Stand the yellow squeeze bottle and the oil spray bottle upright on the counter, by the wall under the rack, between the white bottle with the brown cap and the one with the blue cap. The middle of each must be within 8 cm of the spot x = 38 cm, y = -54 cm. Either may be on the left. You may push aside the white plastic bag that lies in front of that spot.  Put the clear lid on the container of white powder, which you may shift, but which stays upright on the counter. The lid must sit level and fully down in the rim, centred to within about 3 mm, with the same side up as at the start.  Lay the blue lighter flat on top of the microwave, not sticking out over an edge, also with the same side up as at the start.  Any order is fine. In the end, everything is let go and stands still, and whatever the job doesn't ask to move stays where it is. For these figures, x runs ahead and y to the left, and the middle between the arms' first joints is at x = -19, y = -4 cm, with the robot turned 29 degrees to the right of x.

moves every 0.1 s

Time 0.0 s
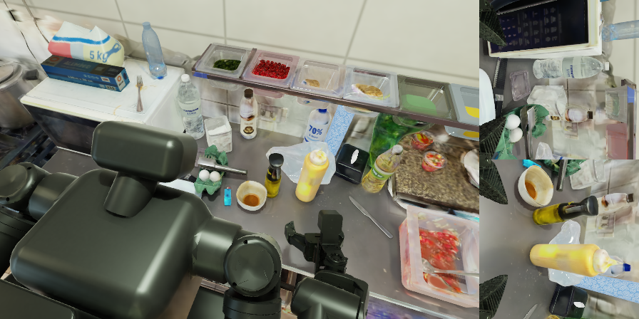C552 R554698344502558582600501496095e508657220 L421699388542525587590501457095e367647258

L505500506499502503493
L511500511498505507493
L517496519499508510485e464517531
L519495523499509511488e458523541
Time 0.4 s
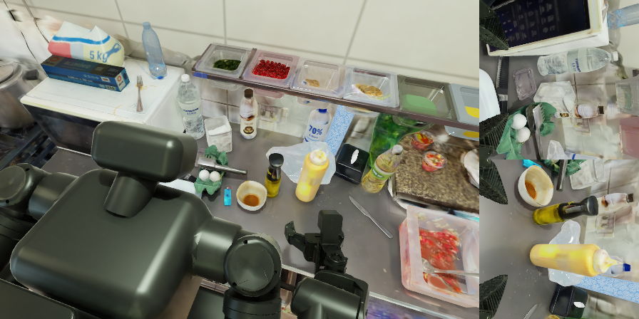C552 R554698344502558582600501496095e508657220 L425702393544534583586508450084e360652265

L524495523499512512481
L522494525499511513486
L521495525499511513481
L521495525500511512486
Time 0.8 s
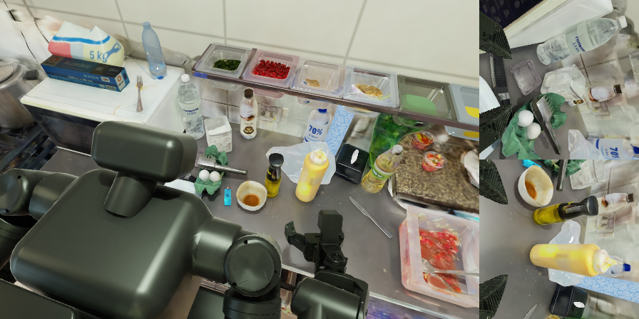C552 R554698344502558582600501496095e508657220 L433703401549547574575521437064e351665286

L521498524499512513480
L520499524499512515485
L519499526500513515482
L520501525500514515488
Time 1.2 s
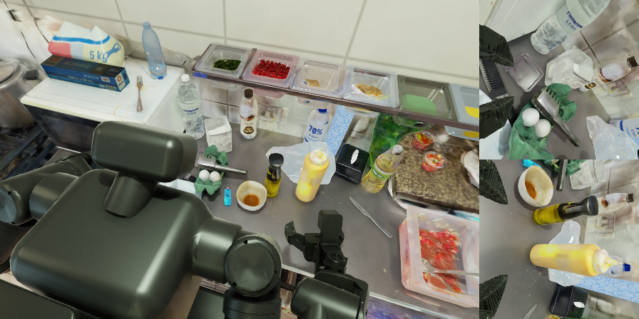C552 R554698344502558582600501496095e508657220 L440706409549560563557533425044e349675316

L516506525500514517489
L515507524500514518494
L512509522499514518493
L510510521499514517495
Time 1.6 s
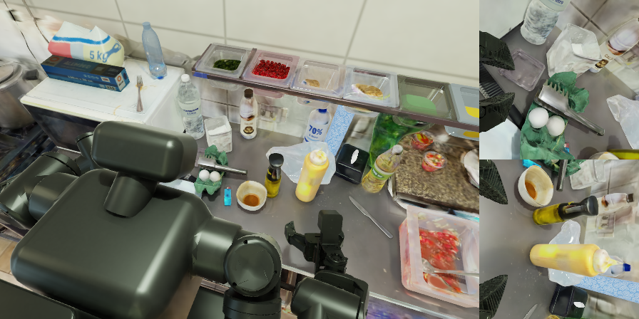C552 R554698344502558582600501496095e508657220 L445711416544573552531542415034e351670347

L507512521500513517494
L505513519500513517495
L504514518500513517494e512466549
L503514518500512517500
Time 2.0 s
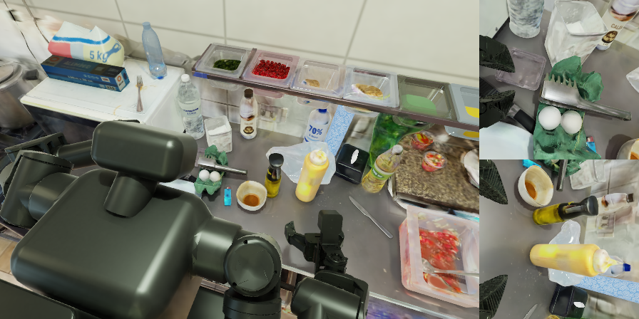C552 R554698344502558582600501496095e508657220 L448718422534584543505544410028e356659367

L502514517500512516495
L504514516500512515500
L503512512500510512500
L502508509500508509500
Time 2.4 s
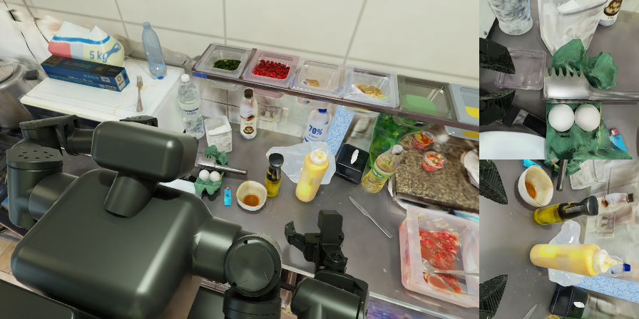C552 R554698344502558582600501496095e508657220 L449724426524589538483542411024e362650379

L500504505500504505500
L501501503
hold
hold
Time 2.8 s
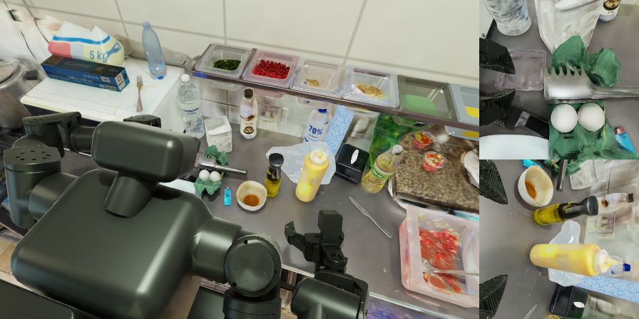C552 R554698344502558582600501496095e508657220 L449724427522590538480542412024e364649380

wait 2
L499507503
L498515506
L496524507500499500492
L496529507500499500492
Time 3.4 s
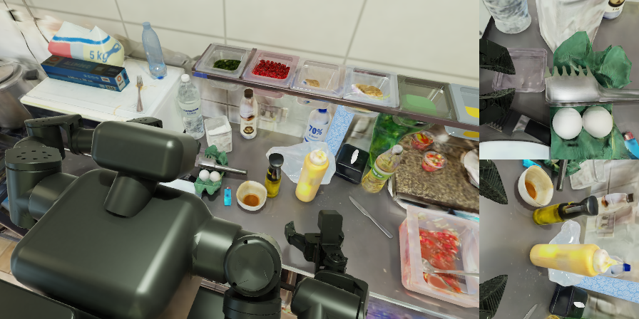C552 R554698344502558582600501496095e508657220 L448730430522590538480543412020e364651379

L497527504500500500494
L498523501
L499518499
L500516499
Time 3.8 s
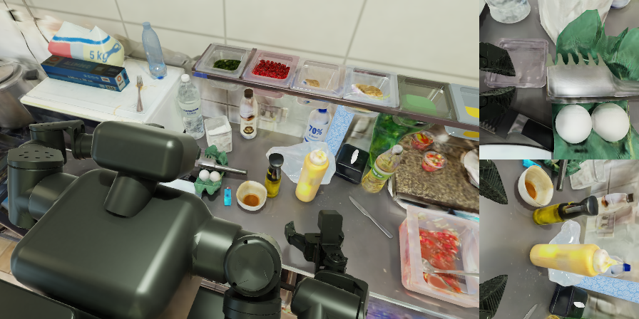C552 R554698344502558582600501496095e508657220 L448738431522590539480543412016e365654378

L500511499
L500508498
L500504499500500500483
L501502499500500500483
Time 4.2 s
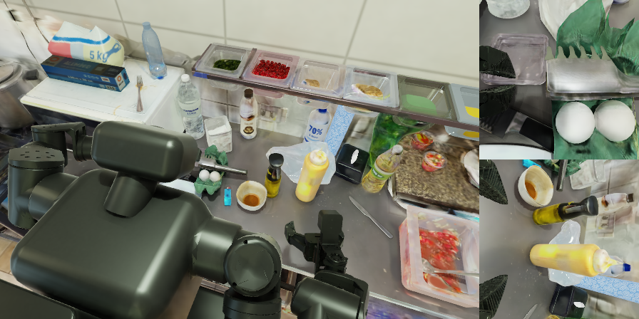C552 R554698344502558582600501496095e508657220 L447741431522590538480543412009e365655378

L501501499500500500489
L500501499500500500492
L500501499500500500492
L500501499500500500492
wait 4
L498491499
L497480498
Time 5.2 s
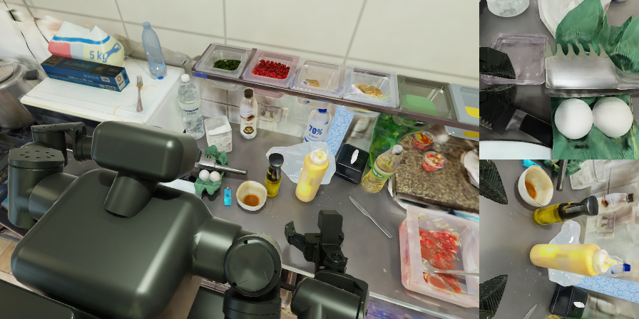C552 R554698344502558582600501496095e508657220 L447740430522590538480542411008e365654378

L497461502500497500492
L499449503501495500492
L503448505502495499492
L503455504502495499492
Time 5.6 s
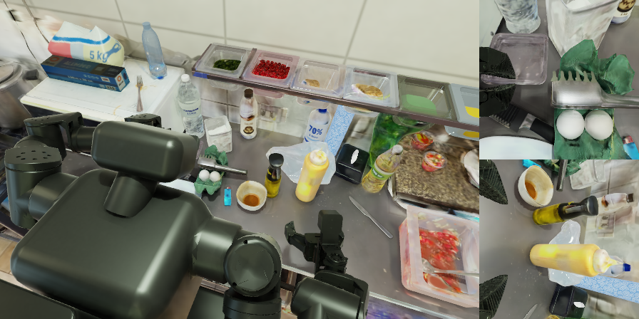C552 R554698344502558582600501496095e508657220 L445724429518591538486541410008e365649381

L504463504502495499492
L506466503501495499492
L505472503501496499492
L506475504502496499492
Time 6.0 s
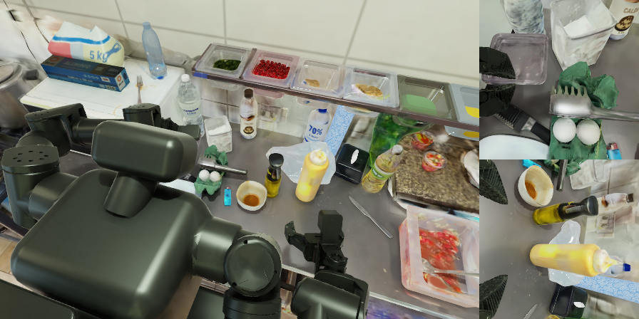C552 R554698344502558582600501496095e508657220 L447714428516591539491540409008e368645384

L504478505502496499492
L504474510503494500492e513455519
L506473510503494500492e515461516
L508473510503495499492e515468513
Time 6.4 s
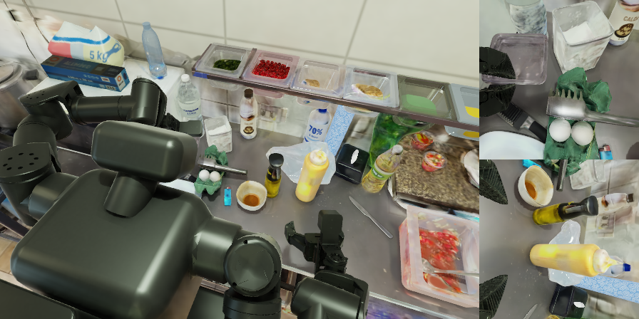C552 R554698344502558582600501496095e508657220 L448708428514591540497541409008e372633390

L509477512503495499492
L508484509502496500492
L509488506501496500492
L509489507501496500492
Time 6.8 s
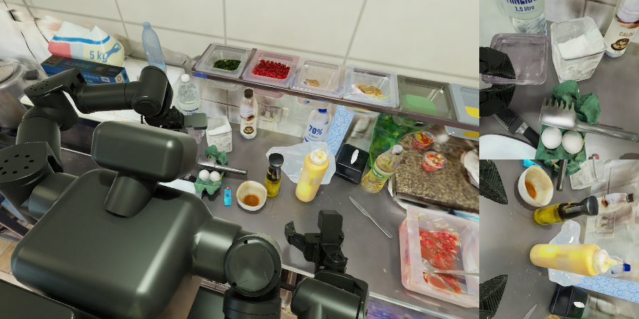C552 R554698344502558582600501496095e508657220 L451703430511590541502541409008e378628392

L511492508501495500492
L513494508501494499492
L519495509501493499492
L524496511501492500492e531486507
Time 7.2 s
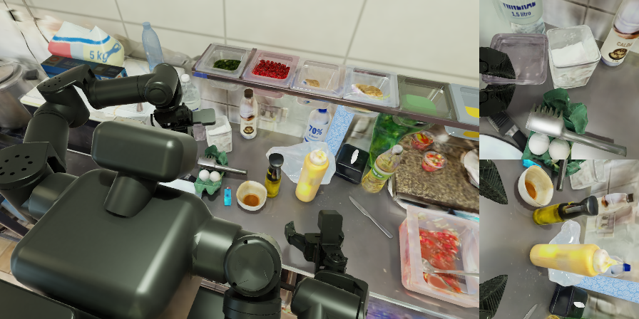C552 R554698344502558582600501496095e508657220 L457702432508590542510541410008e387626395

L531497512500492500492e538481507
L531494517502491500492
L536496517502490500492
L541499516501488500492
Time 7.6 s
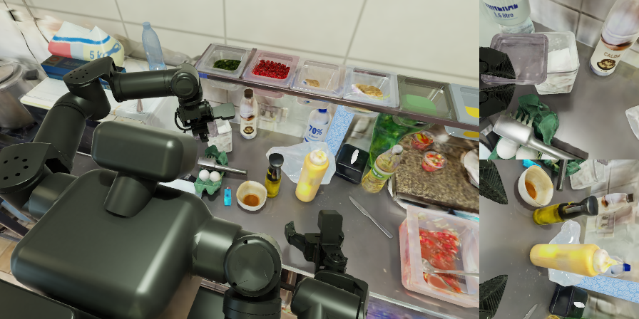C552 R554698344502558582600501496095e508657220 L471702436502590543522542412008e404621396

L535499513501490500492e547483496
L526498512501492500492e536481495
L510495512502496501492
L503496506
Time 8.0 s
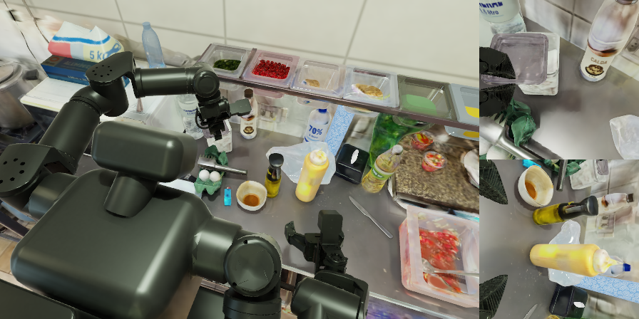C552 R554698344502558582600501496095e508657220 L480702439498590543529542414008e417617394

L499497503
L500497503
L500497503
L500497503
L500498502
hold
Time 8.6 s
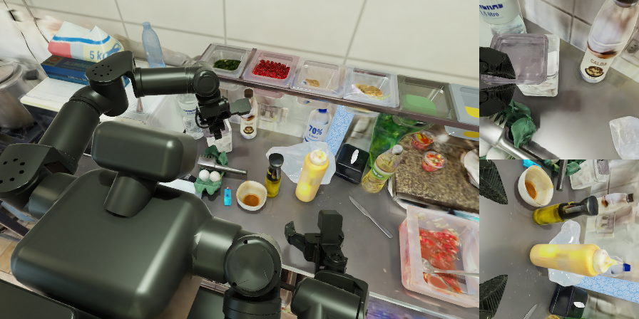C552 R554698344502558582600501496095e508657220 L480702439498590544529542414008e418617394

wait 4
L502501508498501501492
L505503515495502502492
L507503516495502502492
L507505515496501502492e523488492
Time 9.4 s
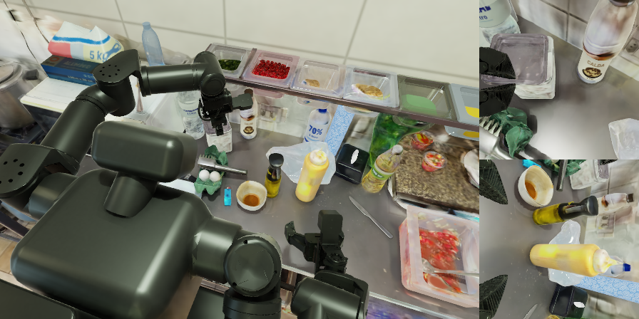C552 R554698344502558582600501496095e508657220 L482704445498593537527537411008e423616393

L503508510e517491494
L500507508
L500508504502501500492
L503507503503501499492
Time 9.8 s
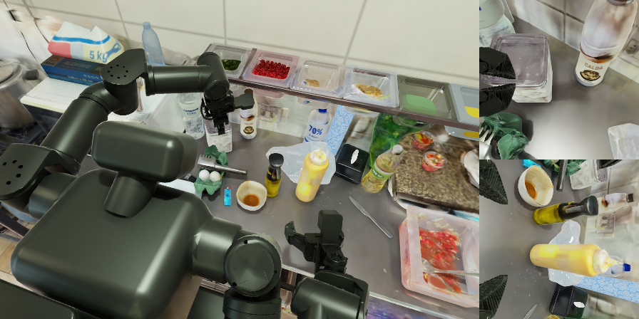C552 R554698344502558582600501496095e508657220 L483706448497592539526539412008e426614392

L501507500503501499492
L501507497503500498492
L501506496
L501504496
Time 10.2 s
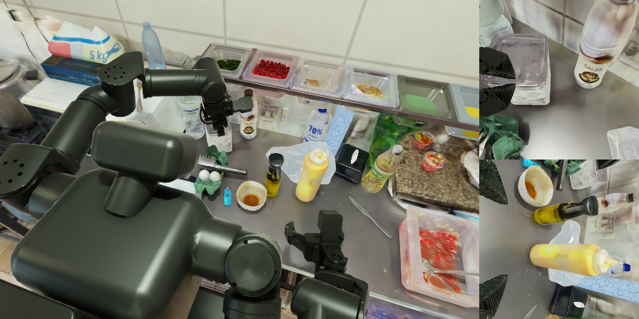C552 R554698344502558582600501496095e508657220 L483707448499590543527541413008e423616393

L501502498
L501501498
hold
hold
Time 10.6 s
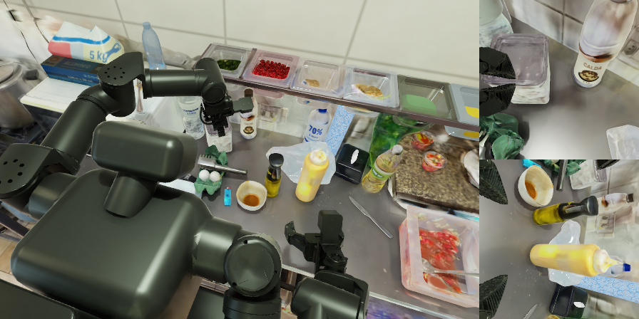C552 R554698344502558582600501496095e508657220 L483708448499591543527541413008e423616393

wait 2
L500500500500500500515
L500500500500500500515
L500500500500500500513
L500500500500500500506
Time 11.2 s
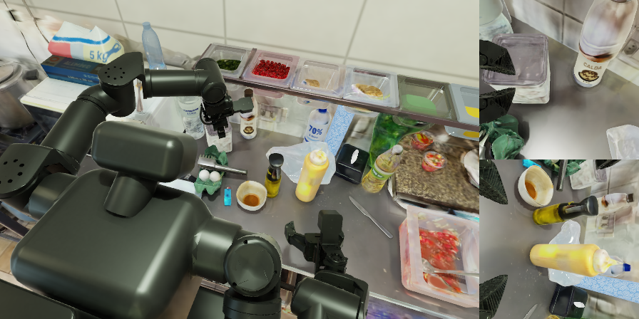C552 R554698344502558582600501496095e508657220 L483708448499591542527541413021e423616393

hold
hold
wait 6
L500490499500501500500
L500480498
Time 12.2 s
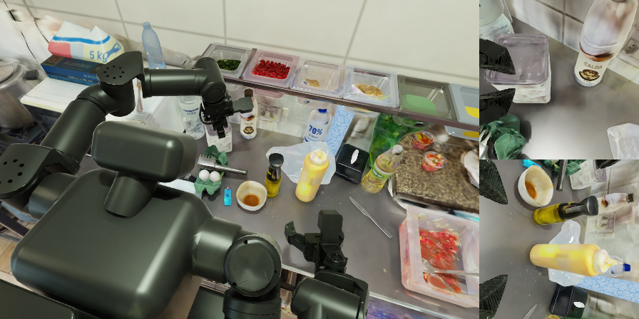C552 R554698344502558582600501496094e508657220 L483706447499591542526541413022e423615393

L502478491502510504500
L504484482504518508500
L504494472505523510500
L503499472505525511500
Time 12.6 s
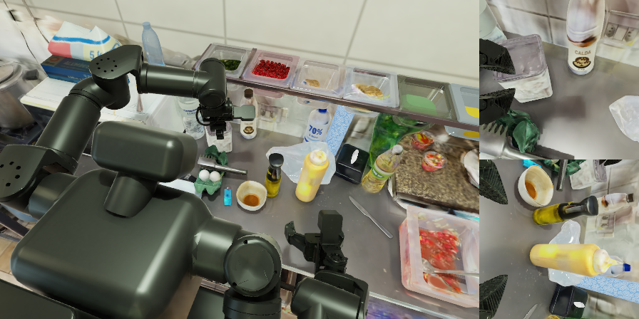C552 R554698344502558582600501496094e508657220 L484701439501588547499547412022e422609392

L502502471504526512505e502479496
L502501472505527513505e505477494
L503499473506527513505
L503501472505527512500
